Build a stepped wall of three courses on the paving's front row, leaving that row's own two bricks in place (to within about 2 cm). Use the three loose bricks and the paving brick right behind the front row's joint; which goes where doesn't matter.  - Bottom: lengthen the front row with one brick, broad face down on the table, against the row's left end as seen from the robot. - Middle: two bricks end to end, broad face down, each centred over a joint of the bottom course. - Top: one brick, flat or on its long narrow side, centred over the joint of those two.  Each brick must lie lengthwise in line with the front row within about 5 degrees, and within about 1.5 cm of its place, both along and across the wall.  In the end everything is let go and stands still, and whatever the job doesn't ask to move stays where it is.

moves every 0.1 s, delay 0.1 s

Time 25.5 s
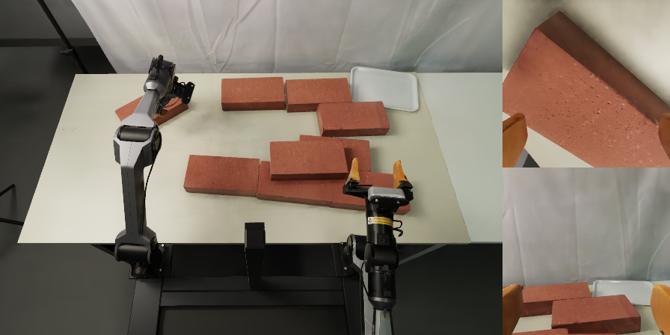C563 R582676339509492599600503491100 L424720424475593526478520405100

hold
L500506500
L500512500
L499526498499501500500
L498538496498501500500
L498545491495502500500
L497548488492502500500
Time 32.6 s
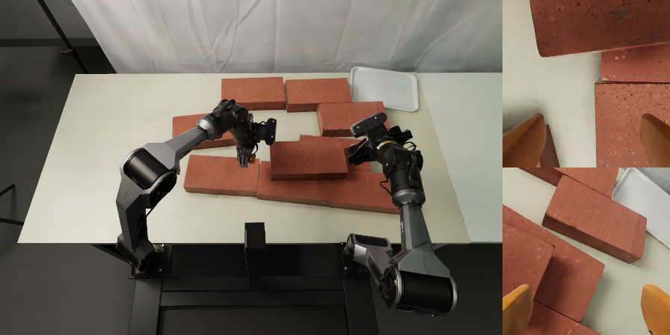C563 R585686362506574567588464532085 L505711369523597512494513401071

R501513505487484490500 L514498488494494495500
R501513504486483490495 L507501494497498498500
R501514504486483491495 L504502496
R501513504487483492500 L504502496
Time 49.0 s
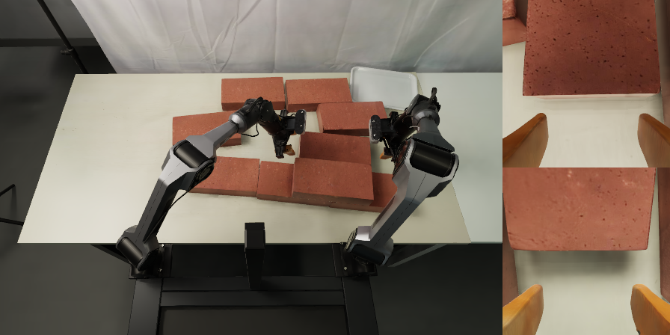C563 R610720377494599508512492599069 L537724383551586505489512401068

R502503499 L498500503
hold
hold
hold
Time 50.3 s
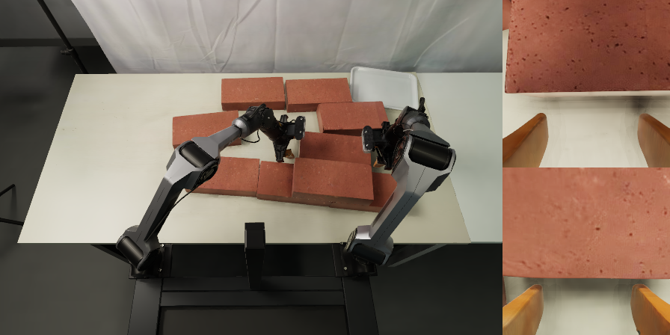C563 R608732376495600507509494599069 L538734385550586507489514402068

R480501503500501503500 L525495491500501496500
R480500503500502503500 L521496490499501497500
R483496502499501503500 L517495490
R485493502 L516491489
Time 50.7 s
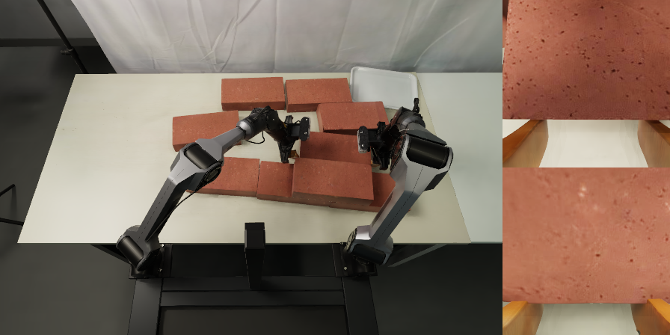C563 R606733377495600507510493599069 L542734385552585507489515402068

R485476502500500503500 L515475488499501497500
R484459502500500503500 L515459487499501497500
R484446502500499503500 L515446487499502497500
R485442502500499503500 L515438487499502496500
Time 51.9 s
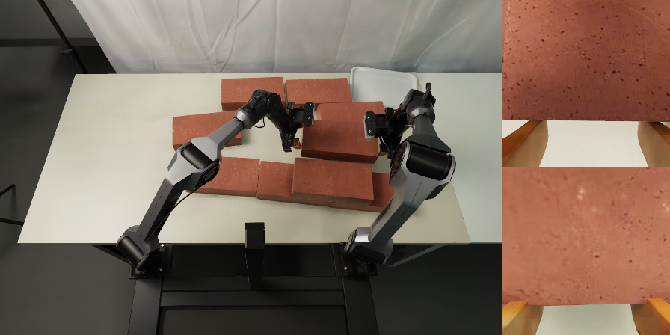C563 R605715378495600508511493599069 L542717385551586507490514402068

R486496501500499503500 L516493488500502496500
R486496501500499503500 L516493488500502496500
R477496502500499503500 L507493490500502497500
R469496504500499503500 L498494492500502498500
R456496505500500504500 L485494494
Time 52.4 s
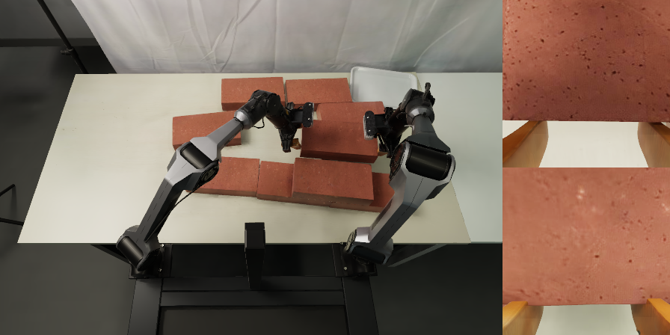C563 R604715378495600508510492599069 L540717385550586507490513401068

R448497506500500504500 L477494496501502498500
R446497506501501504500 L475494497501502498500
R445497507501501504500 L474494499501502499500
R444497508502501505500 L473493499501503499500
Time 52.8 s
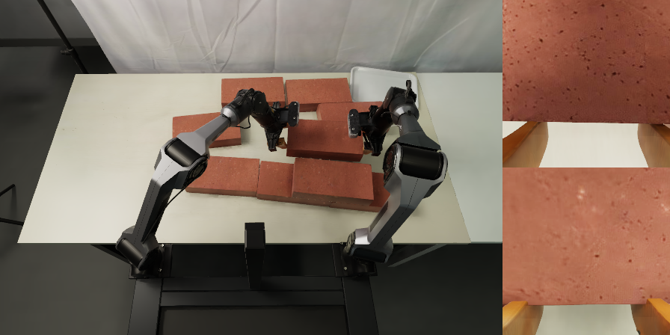C563 R592714379495600507509493599069 L528717386548588507491513401068

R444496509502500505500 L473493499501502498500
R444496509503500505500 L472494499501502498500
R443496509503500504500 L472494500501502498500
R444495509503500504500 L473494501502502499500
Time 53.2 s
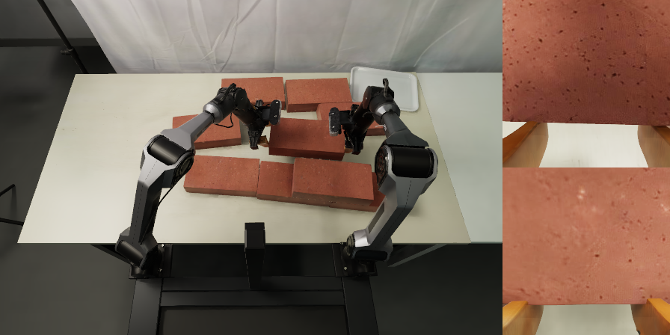C563 R577715380493600506510494599069 L514717387545589507490512401068

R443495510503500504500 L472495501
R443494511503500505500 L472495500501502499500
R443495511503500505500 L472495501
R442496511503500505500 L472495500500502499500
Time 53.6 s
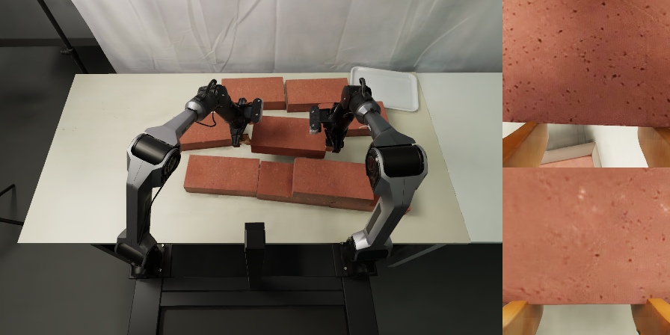C563 R563714381493599507510493599069 L500717389543590508490513401068

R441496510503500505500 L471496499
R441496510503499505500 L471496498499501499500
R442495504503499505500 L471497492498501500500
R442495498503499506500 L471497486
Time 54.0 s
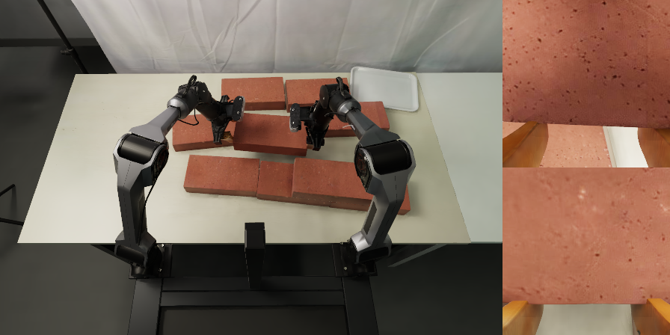C563 R549714383491599508511493599069 L486716391541591509490515402068

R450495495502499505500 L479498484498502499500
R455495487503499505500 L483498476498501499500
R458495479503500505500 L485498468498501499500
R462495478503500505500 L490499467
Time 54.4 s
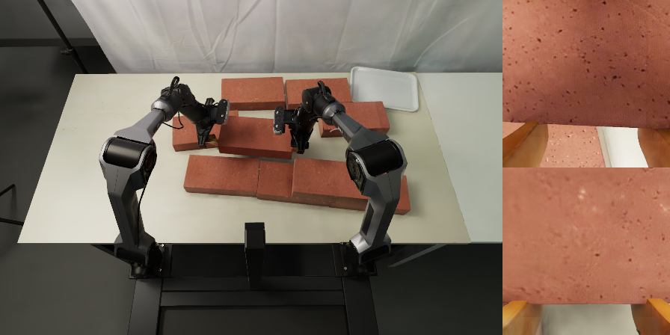C563 R537714379491599507510494599069 L474716386539592509490514401068

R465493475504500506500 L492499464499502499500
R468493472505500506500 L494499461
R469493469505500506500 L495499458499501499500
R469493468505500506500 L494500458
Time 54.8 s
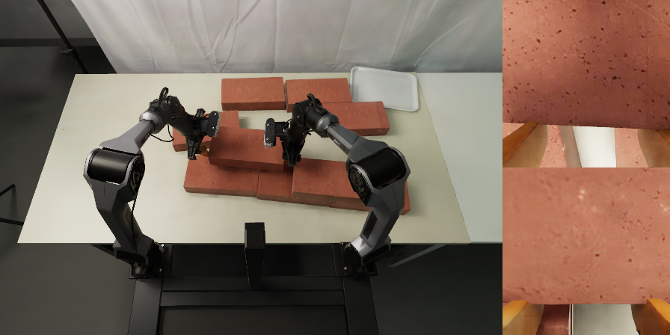C563 R531715368490599507510494599069 L468716375537593509490514401068

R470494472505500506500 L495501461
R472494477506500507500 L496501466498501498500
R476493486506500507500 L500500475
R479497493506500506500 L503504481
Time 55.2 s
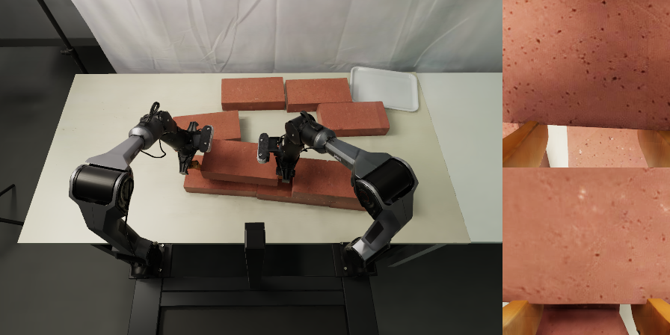C563 R527715356489599506511495599069 L463716364535593509489514402068

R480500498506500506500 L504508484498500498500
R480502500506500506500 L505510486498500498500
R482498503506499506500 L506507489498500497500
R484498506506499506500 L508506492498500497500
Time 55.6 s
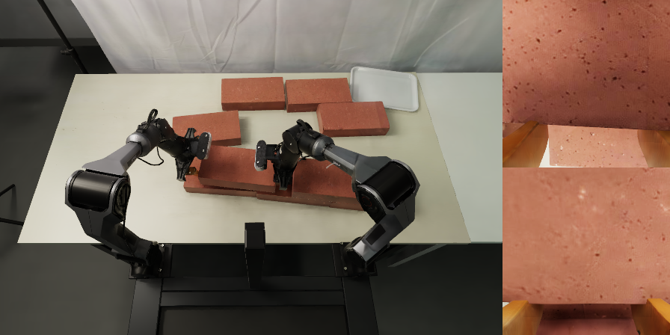C563 R525718352489599507511494599069 L462719360534593510489514402068

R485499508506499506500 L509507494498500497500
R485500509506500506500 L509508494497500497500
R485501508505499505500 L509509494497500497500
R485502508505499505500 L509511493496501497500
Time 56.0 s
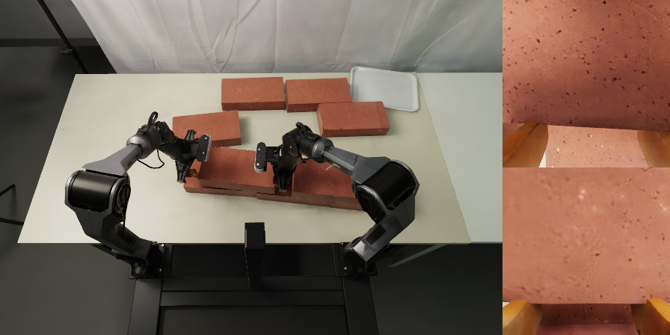C563 R525719352488599508511493599069 L462720360534593511489516402068

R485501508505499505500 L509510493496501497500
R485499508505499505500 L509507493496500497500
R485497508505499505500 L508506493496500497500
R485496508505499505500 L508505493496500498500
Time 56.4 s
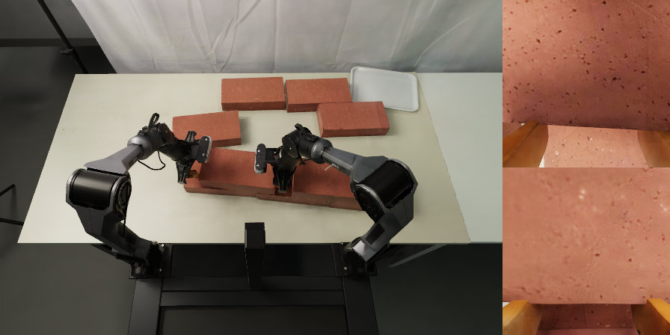C563 R525721352489599508511493599069 L462722360535593511489516402068

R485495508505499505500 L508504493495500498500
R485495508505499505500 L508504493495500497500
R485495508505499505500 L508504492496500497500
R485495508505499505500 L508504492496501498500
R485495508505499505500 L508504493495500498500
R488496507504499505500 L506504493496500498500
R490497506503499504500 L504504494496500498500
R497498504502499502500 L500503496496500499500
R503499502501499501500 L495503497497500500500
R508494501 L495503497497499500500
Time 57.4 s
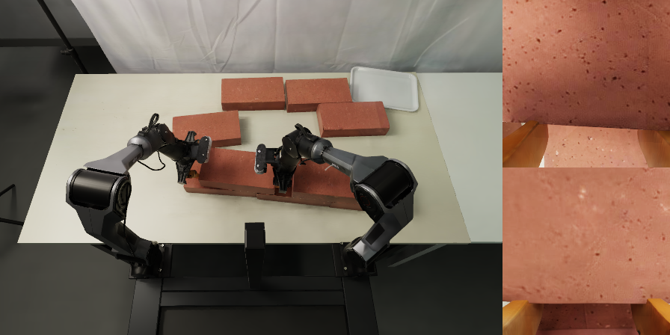C563 R525721352489599508511493599069 L462722360535593512489516402068

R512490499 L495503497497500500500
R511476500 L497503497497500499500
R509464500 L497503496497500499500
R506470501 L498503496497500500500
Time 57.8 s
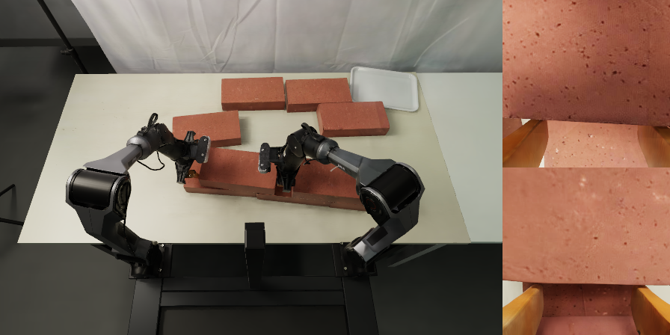C563 R527717352487599509510493599069 L461722361535593512489517402068

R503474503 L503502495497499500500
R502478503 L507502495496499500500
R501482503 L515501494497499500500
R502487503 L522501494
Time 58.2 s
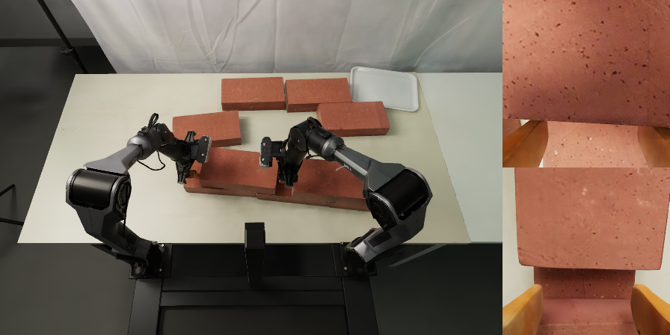C563 R527710351487599508510493599069 L462722360535593511490516402068

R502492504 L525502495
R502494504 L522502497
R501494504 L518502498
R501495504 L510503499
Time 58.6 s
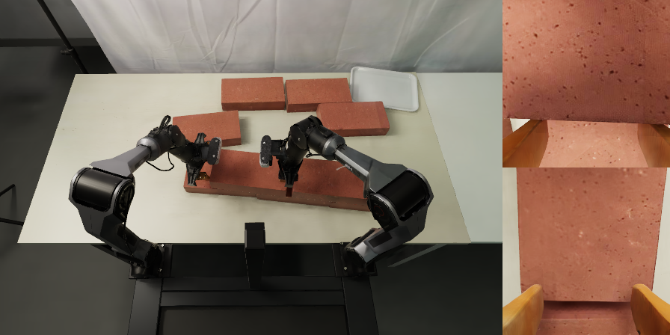C563 R527708351487599508509494599069 L470721358536593510489514402068

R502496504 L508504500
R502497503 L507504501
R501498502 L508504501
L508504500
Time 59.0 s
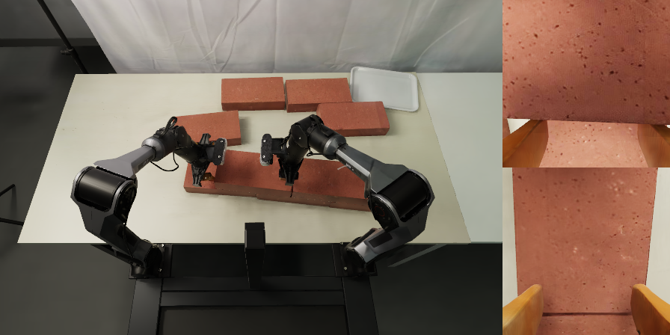C563 R528707352486599509510492599069 L474721358536593510489514402068

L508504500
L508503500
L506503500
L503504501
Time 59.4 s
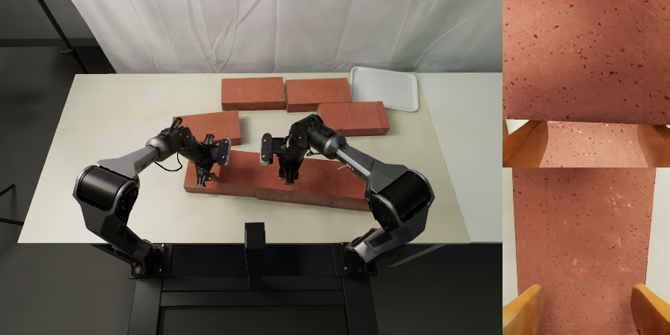C563 R528707352486599509510492599069 L476721357536593510489514402068

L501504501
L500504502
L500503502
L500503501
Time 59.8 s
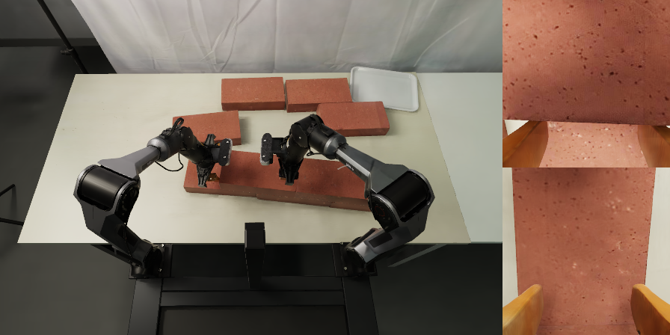C563 R528707352486599509510492599069 L477721357536593509490514402068

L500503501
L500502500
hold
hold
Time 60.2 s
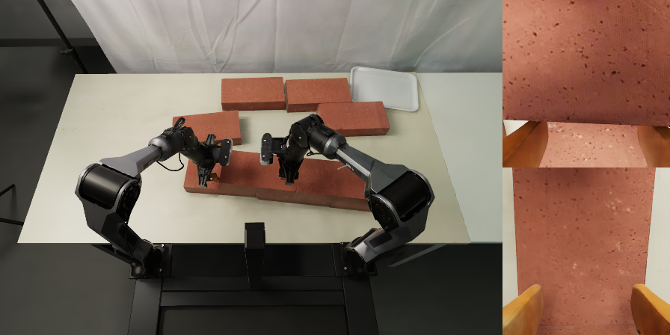C563 R528707352486599509510492599069 L477722358535593509490514401068

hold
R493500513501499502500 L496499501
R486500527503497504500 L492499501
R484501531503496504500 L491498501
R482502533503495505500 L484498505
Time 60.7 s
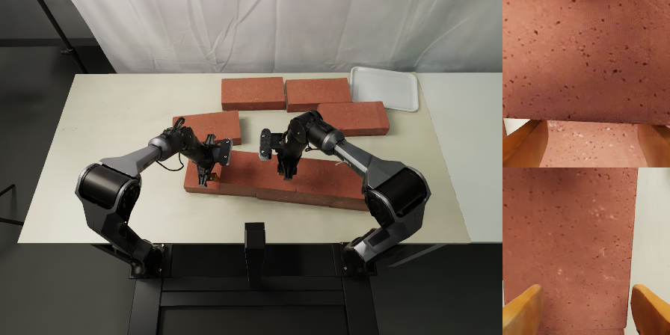C563 R526706357485598511509491599069 L477722358535593509490514401068

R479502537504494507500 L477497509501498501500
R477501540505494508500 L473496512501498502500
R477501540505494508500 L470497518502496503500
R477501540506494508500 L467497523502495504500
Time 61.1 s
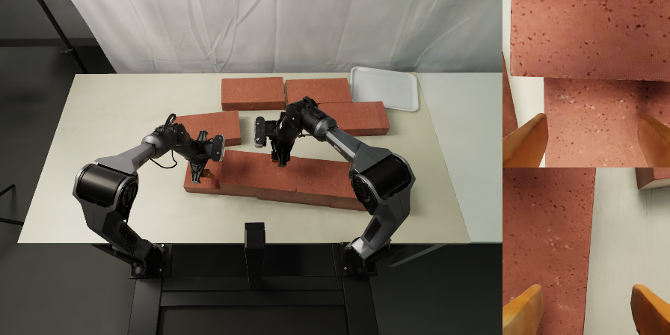C563 R520707368479597513505488599069 L470722362533594512493515401068

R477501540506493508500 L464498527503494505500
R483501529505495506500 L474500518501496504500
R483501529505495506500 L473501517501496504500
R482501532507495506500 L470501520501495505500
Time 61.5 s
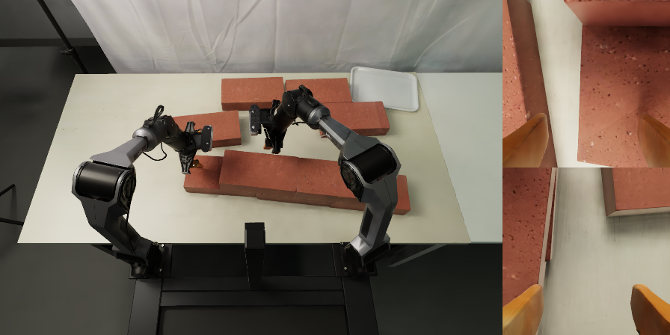C563 R514707379471594516500484599069 L460721370528594517498519402068

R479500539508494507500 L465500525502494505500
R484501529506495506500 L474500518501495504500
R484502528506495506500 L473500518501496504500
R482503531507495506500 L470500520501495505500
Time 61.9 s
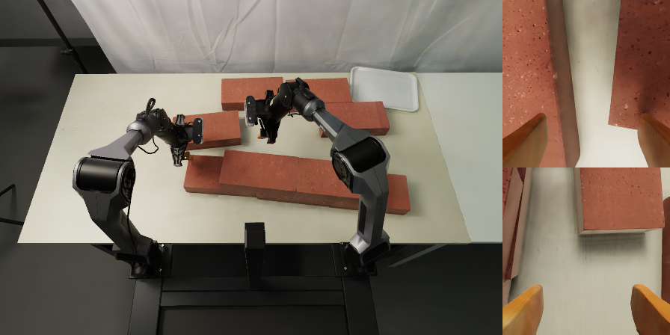C563 R509707389465592519495478597069 L451721377522595521503521402068

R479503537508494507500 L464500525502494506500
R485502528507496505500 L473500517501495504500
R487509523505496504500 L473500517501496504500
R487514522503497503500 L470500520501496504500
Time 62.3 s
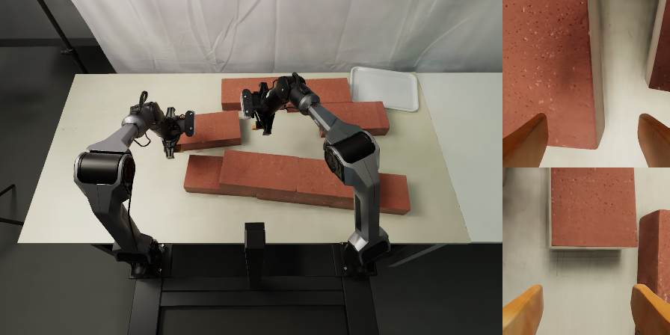C563 R504708398459588523492471595069 L442721384516596525506524403068

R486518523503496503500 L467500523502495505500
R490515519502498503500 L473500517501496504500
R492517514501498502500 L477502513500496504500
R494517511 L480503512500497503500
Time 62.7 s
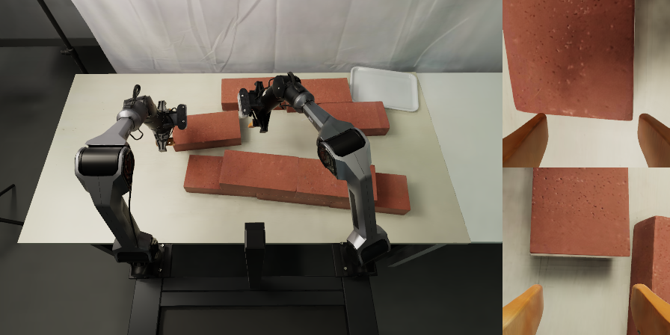C563 R501713404456587522489470595069 L434721391510596527509527404068

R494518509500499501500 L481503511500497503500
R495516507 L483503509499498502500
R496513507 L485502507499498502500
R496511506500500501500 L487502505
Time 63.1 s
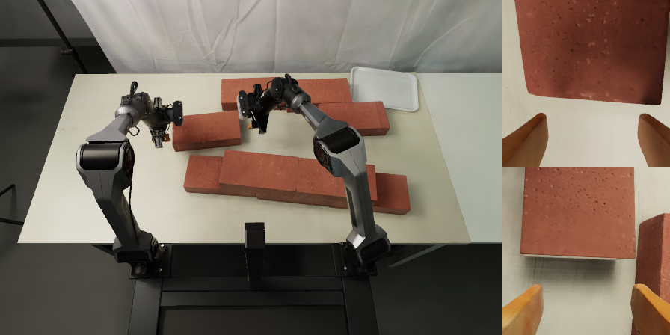C563 R500718405456588521488472595069 L429722395507596528510527404068

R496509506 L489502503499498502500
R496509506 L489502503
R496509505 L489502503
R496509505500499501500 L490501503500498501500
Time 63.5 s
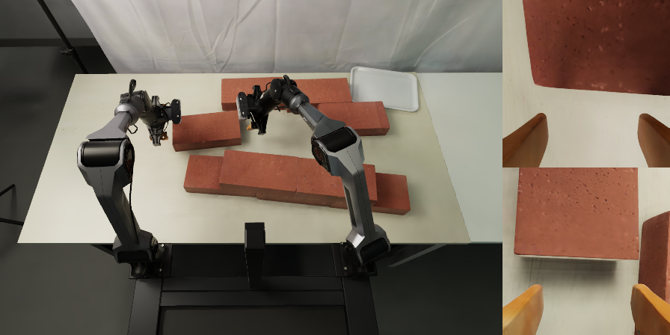C563 R500721406457588520487472595069 L427723398505596528511528404068

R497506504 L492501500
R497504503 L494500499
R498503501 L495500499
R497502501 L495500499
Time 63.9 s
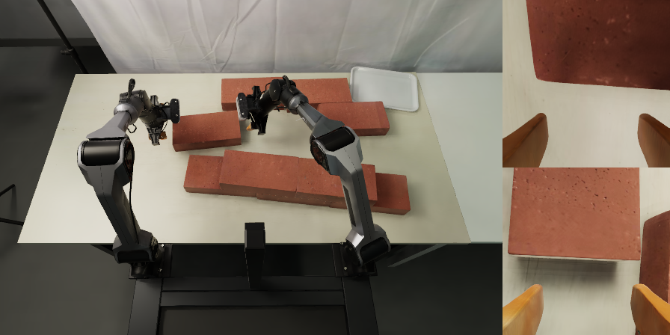C563 R499722407457588520487472595069 L425723398504596528511528405068

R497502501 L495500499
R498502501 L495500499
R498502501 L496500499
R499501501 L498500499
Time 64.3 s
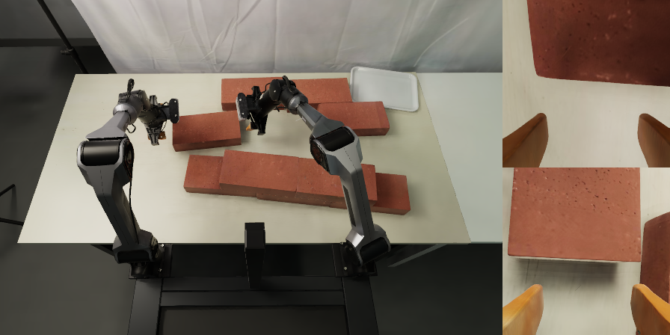C563 R499723407456588519487472595069 L425723398504596528512528405068

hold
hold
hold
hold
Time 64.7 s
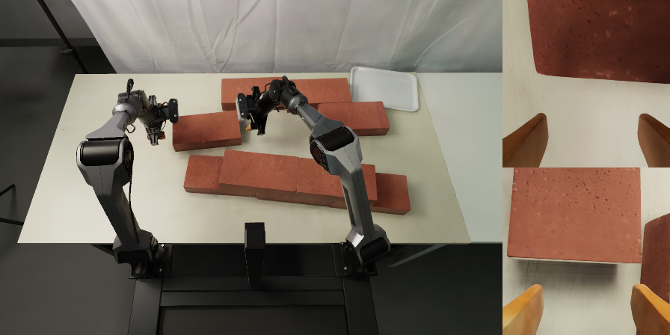C563 R499723407456588519487472595069 L424723398504596528512528405068

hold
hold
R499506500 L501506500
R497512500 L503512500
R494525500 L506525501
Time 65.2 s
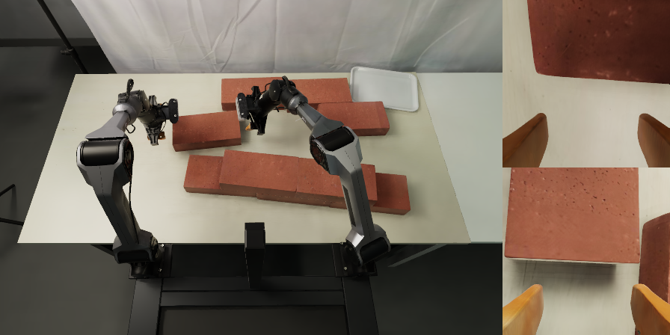C563 R499723408455587520487472595069 L424724398504596528512528405068

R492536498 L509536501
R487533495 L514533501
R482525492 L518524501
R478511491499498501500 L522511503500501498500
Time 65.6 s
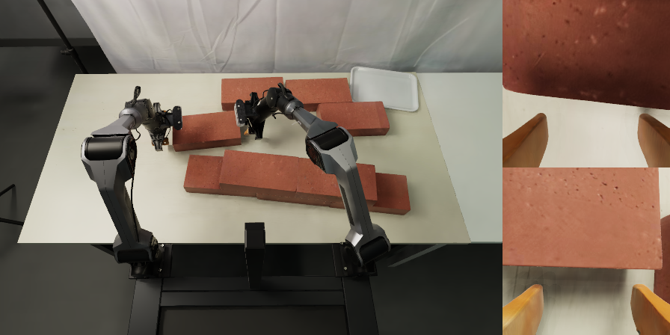C563 R496733408456587520487472595069 L426733398503596528512527405068

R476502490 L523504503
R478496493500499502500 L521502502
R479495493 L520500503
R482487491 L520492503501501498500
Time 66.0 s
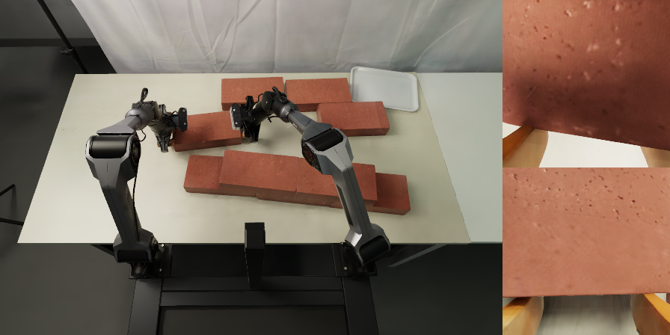C563 R493735407455587520487472595069 L429735398503596528513527405068

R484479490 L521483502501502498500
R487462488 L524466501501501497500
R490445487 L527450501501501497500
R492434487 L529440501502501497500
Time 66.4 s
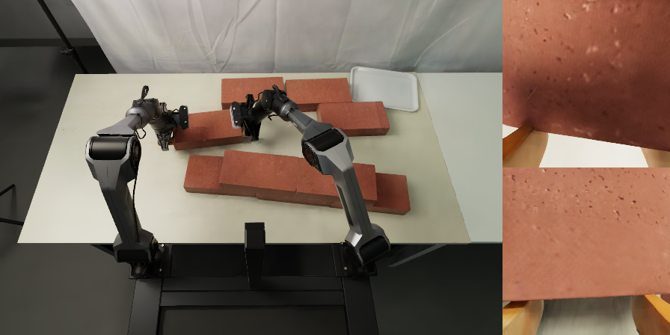C563 R494731407457588520487472595069 L431730398503596527512526404068

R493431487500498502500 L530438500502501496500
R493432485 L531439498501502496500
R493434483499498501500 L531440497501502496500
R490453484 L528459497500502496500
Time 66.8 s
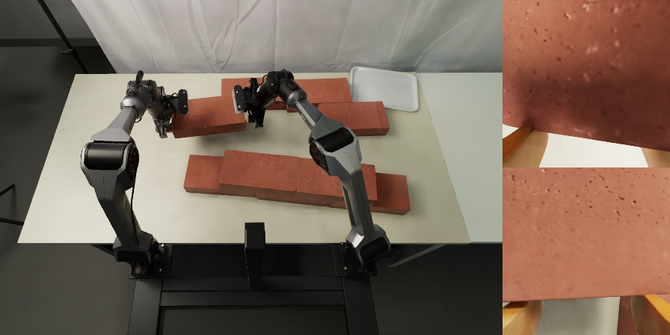C563 R498712408458588521487471595069 L434711399503596528512528405068

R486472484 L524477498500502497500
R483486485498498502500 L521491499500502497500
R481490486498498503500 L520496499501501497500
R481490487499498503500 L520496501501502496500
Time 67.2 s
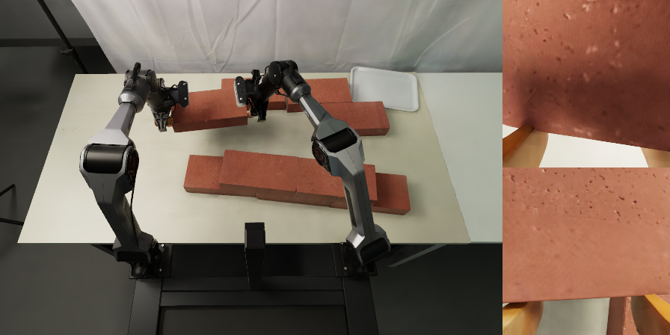C563 R499705408459589521487471595069 L436704398503596528512527405068

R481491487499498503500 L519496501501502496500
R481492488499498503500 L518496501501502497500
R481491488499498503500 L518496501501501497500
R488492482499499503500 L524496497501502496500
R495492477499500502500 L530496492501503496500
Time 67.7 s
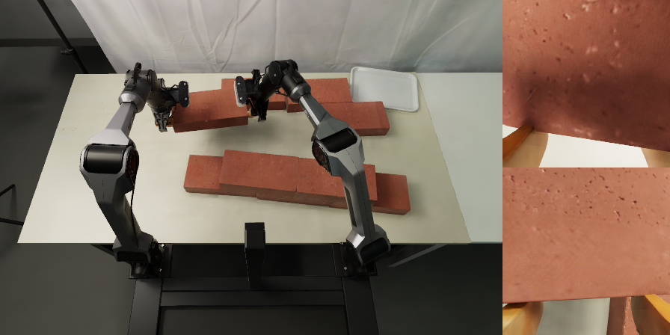C563 R500705407459589521487471595069 L436704398503596527512527404068

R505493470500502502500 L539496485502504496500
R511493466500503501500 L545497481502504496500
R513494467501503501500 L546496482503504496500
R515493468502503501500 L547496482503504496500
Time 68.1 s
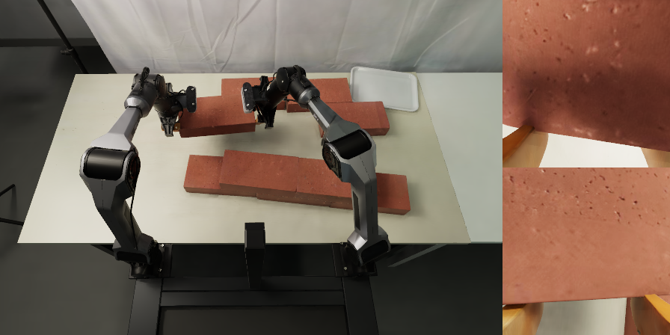C563 R507705399462590521490473596069 L443704392504596526509526404068

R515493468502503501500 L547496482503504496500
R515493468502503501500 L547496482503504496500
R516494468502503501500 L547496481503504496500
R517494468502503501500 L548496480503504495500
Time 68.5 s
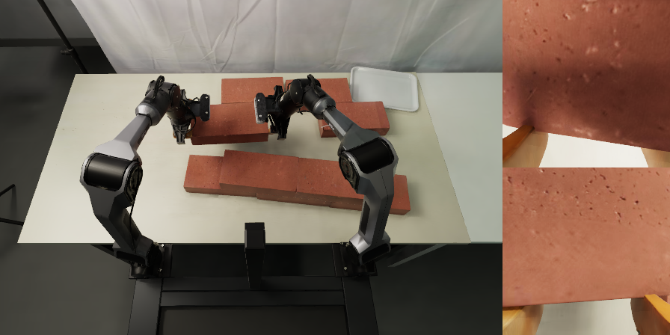C563 R518704390466591523494473596069 L454704386505596526504526403068

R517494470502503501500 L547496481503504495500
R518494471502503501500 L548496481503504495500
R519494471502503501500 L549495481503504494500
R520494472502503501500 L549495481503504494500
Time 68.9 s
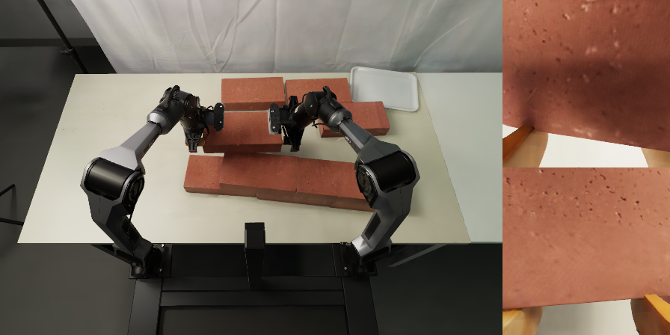C563 R529704380470592525498473596069 L464704379505597526500526403068

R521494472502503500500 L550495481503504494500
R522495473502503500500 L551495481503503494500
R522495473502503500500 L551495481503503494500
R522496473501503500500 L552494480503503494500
